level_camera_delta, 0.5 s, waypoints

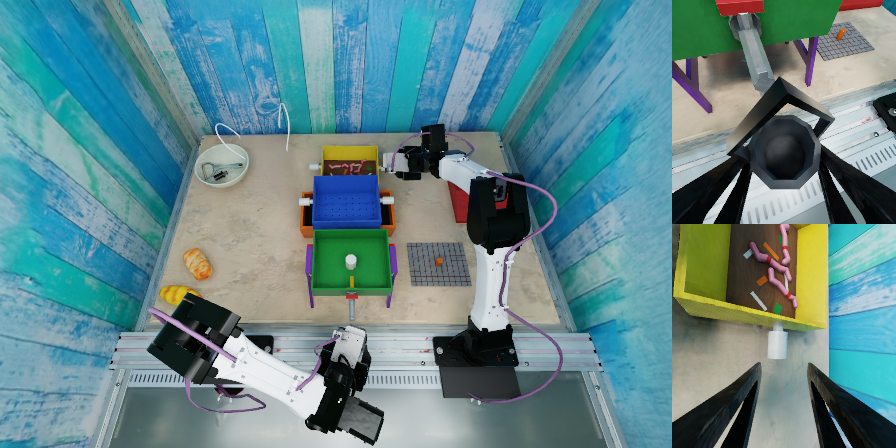R 174 781 666, -49 68 54, 0 -62 78, 43. L 20 771 109, 29 68 67, 94 -8 -33, 60. Camera 852, -2 87 49, 100 2 0

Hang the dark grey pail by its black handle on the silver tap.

R500499501499499500501 L499500535499499499459
